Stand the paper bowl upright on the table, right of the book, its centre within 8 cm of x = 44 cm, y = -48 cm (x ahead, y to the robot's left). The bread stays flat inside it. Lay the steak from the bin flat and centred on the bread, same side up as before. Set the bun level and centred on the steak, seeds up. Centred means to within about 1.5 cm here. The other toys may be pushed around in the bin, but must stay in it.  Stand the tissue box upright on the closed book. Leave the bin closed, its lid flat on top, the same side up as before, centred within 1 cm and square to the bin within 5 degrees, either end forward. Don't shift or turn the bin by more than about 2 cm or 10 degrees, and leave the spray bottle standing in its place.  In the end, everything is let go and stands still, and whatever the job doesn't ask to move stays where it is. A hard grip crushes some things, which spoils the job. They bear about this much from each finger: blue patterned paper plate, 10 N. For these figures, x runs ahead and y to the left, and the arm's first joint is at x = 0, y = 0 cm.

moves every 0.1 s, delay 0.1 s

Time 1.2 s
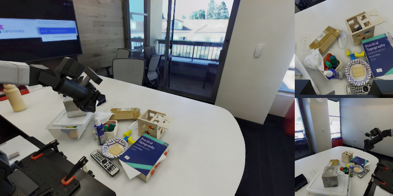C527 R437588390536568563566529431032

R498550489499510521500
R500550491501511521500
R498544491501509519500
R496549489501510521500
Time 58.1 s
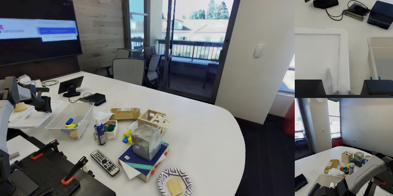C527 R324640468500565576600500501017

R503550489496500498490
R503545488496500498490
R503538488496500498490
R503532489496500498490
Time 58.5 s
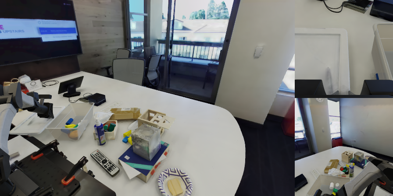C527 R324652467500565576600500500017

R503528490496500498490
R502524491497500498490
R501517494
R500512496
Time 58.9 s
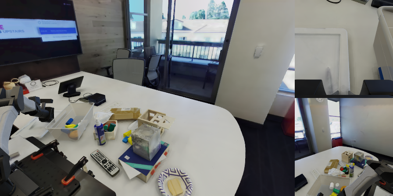C527 R325660465501567574600499500017

R499510497
R499511497
R499511497
R499509498
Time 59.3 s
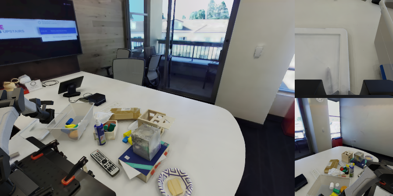C527 R325663465501567574600498500016

R498506498
R498502499
R498500499
R498500499
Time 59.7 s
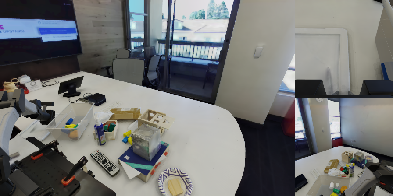C527 R325665465501567574600498500016

R498500499
R498501499
R498501499
R498501499
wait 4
R501500500500500500521
R501500500500500500521
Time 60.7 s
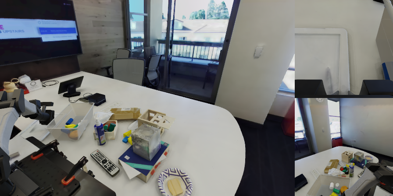C527 R325665464501567574600498500016

R501500500500500500520
R501501499
R501502498
R501502499
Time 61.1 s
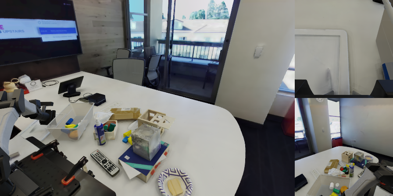C527 R325665465501567574600498500036

R501502498
R501501499
R501502498
R501502498
R501502498
R501502498
R501502498
R501501498
R501502498
R501502498
R501502498
R501501499
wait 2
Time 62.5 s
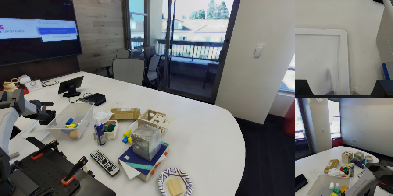C527 R325665465501567574600498500036

R500496501
R499492502501500501500
R498481506503500502500
R496471510505500502500
R494455514506500503500
R493441516507500504500
R494423508503500503500
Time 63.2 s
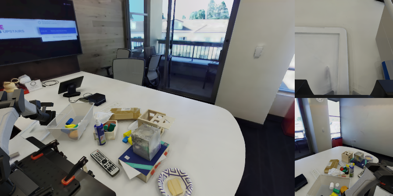C527 R325665464501567574600498500036

R494430508503499503500
R494424503502499504500
R496423493497499503500
R498419483493499502500
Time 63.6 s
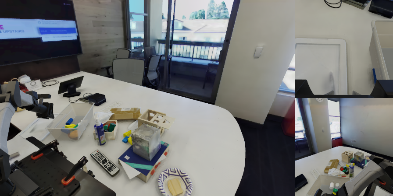C527 R325649463502570571600497500036

R502420482494499504500
R506421484496498506500
R513437485496498508464
R522457481495498508464
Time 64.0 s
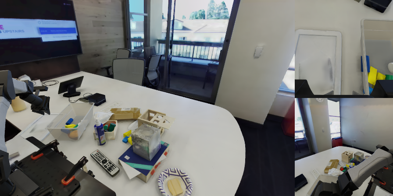C527 R328632453504580560600494502029

R531477478493499506479
R536489474491499505500
R533491473491497505500
R530486474492496505500
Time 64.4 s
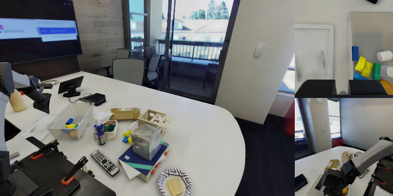C527 R340629445502585552600498500000

R519480484496496505500
R519478485497496505500
R523480482496496505500
R529483476494496505500
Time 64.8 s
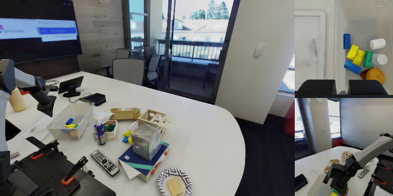C527 R348629437500590543600500500000

R523484484497496504500
R523488485497496504500
R523493483496495504500
R518493485496495504500
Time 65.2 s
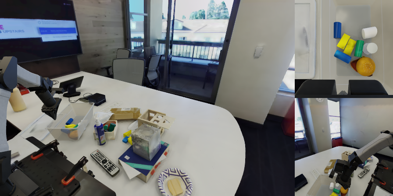C527 R358630430498594535600502500000

R513504494497496504500
R507513502499497504500
R499525508500497503500
R495538508499497502500
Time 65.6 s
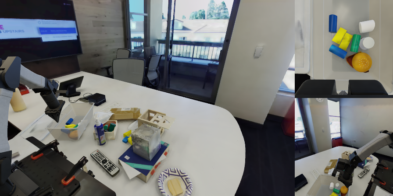C527 R362632429495594533600505502000

R495541505497498501500
R493540507498498501500
R492537512
R492526513
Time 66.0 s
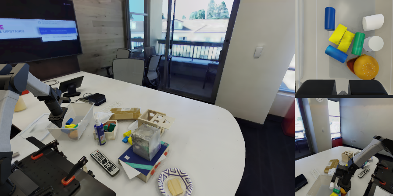C527 R362647430495595530600505502000

R490525515
R488526520502498502500
R487532520502498502500
R488535514
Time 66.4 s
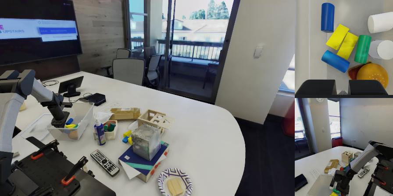C527 R361657433495595531600505502000

R491521514
R492506519502499502500
R496495529504499502500
R499492535504499502500
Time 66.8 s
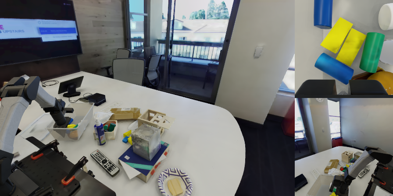C527 R360666434495596528600504503000

R502495534503499502500
R504498531
R505496524
R505492518
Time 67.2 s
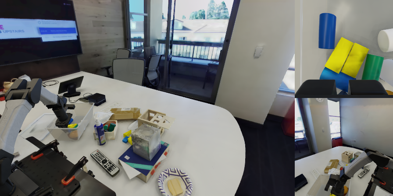C527 R359664443495595530600505503000

R503479515504499502500
R501467515507499502500
R510463508507499501524
R519458502507499500524
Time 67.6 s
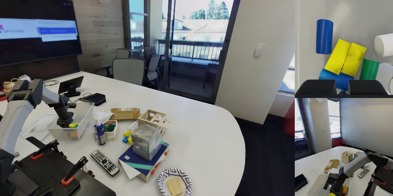C527 R360663444495595530600505503003

R530458497507499499520
R537462494506499498500
R530471496505498498500
R528477494504498497500
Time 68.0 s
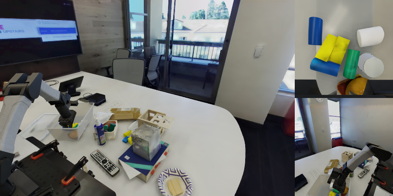C527 R369656440496595532600503501024

R525479493504498497500
R520479495504498497500
R515484502504498498500
R513489507504498499500
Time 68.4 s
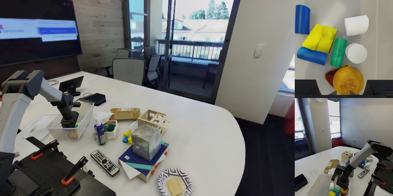C527 R375656435498595531600501502024

R508495508503498499500
R506498508
R504502508501498499500
R503504507
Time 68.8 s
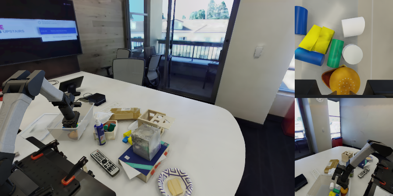C527 R377656435498595532600501503024

R503506507
R502507507500499500500
R502506509
R502505511
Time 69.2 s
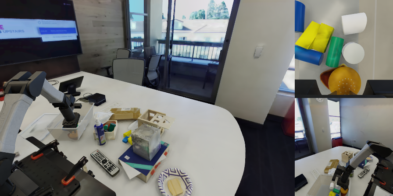C527 R377659434498595530600501503024

R502502511
R502500511
R502500510
R502500510
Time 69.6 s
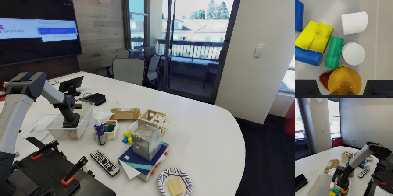C527 R377660435498596530600501503024

R502500510
R502500510
R502500507
R502501503
R502501501
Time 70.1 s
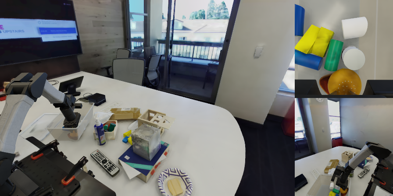C527 R377660437498595531600500504024

R502501500
hold
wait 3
R500501499
R497502499
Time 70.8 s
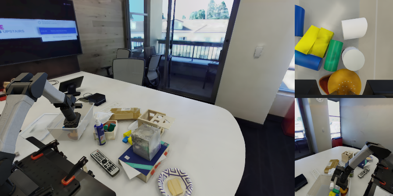C527 R377660437498595531600501504024

R492504498
R488505496
R483505495
R480505493
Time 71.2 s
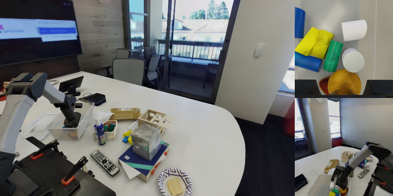C527 R377660438498594533600501504024

R475505492
R471505492
R469505492497501501500
R469505492497501502500
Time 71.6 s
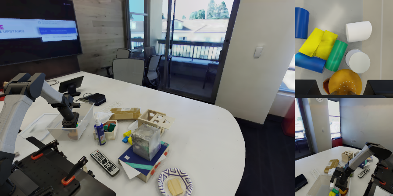C527 R374660438501594534600498505024

R474504491497501502500
R480504490497501502500
R485503491497501502500
R487502491497501502500
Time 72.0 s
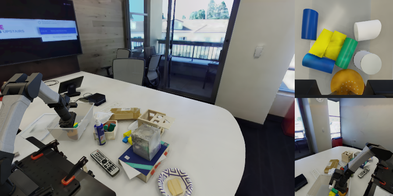C527 R370660439501594534600498505024

R487495496499501502500
R487487501500501502500
R490479503502501502500
R494472507504500502500
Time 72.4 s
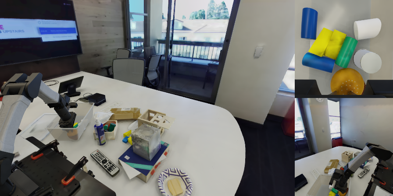C527 R370659438501594533600498504024

R500467506505500502540
R505461505505500502540
R503462504505500502537
R500467503505500502515
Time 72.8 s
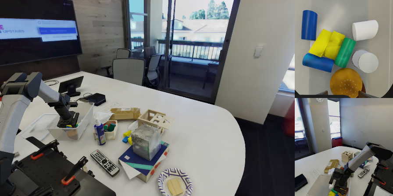C527 R371657439501594534600498503065

R496475500503499502500
R493480497502498502500
R492481498502498502500
R492481498502499502500
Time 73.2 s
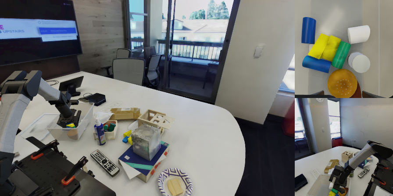C527 R372655439501594535600498503074

R493481501503499502500
R495484503502500502500
R496491501
R497499499
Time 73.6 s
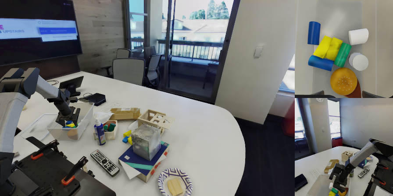C527 R372650440499593537600500503074

R498502500
R498502500
R499502500
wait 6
R500503501
R500506502500499499500
R501512504
R501519505500498498500
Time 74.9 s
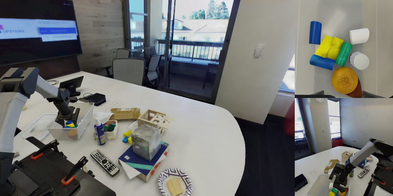C527 R371649440499593537600500503074

R502519503
R502522501498498497500
R503521502499498497500
R503520504499498497500
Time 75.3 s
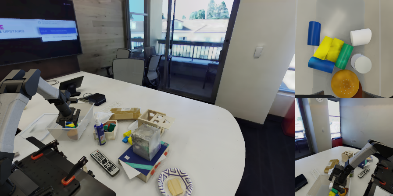C527 R371653441499593537600500504074

R503519502499497497500
R504518502499497497500
R504517502500497496500
R504517503500497496500
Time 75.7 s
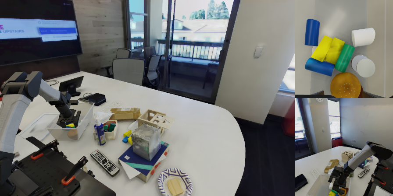C527 R371656442499593537600500505074

R504517502500498496500
R504514502499498497500
R505512501499498497500
R505509501500499497500
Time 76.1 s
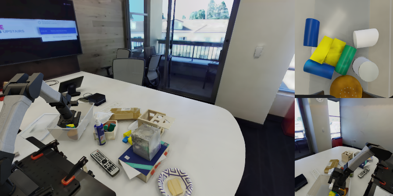C527 R370658442498593537600499506074

R505509499499499497500
R505509498499499497500
R505509498499499497500
R505508498499499497500
R504506499
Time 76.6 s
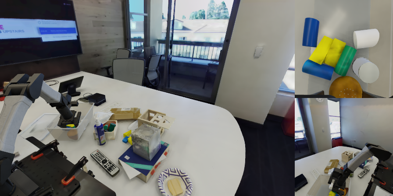C527 R371659442499593537600498507074

R503503500
R501500502
hold
hold
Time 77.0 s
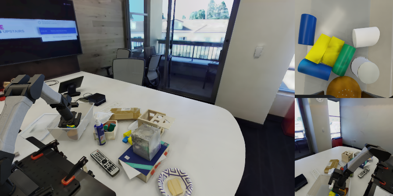C527 R371661442500593536600497507074

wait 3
R500501499
R500502499
R500505497499500500500
R500507495
R500508494498500500500
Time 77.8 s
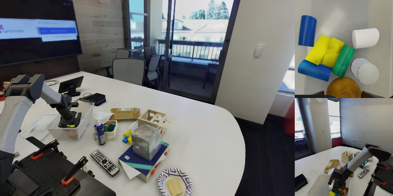C527 R371661443501593537600497507074

R500508494
R501509492497500500500
R501508493497500500500
R500506494
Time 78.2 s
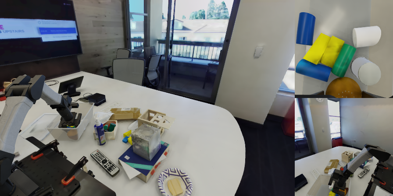C527 R371662442501593536600496507074

R500504496
R500502497
R500501497
R500501497
R500501497
R500501498
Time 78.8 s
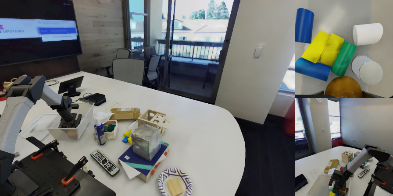C527 R372663441501594535600496507074

R500501498
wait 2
R500501499500500500489
R500501499500500500489
R500501499500500500493
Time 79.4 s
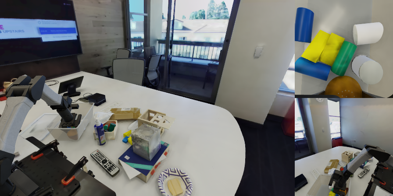C527 R372663441501594535600496507070

R500501499500500500494
R500501499500500500494
R500501499499500500504
R500500498
R500500499
hold
R500500505
R500500510
R499500517
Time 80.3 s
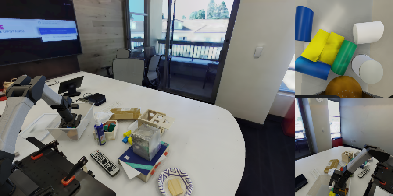C527 R372663441501594533600496508069

R500501519
R500501520
R500501519
R501501515
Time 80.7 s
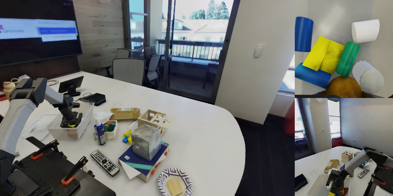C527 R371664446501594533600496508069

R501500511
R502494509502500501500
R502489509503500501500
R501478512505500501500
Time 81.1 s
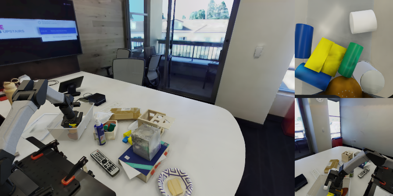C527 R371664448501594533600496508069

R500466515507500501500
R500446513507500501500
R501426510506500501500
R501429514508500501500
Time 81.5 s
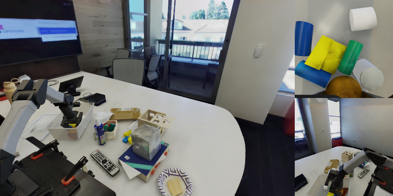C527 R371661447502595530600496508069

R500418515509500501500
R501413507507500501500
R501430508506500501500
R503423512509501501500
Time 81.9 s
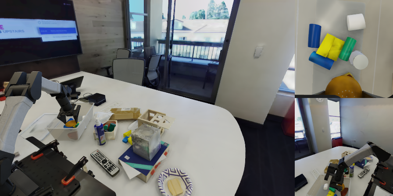C527 R371645444502596527600496508069

R506418507508502501500
R516425496508505501500
R524434497511507501500
R530448491509509501500
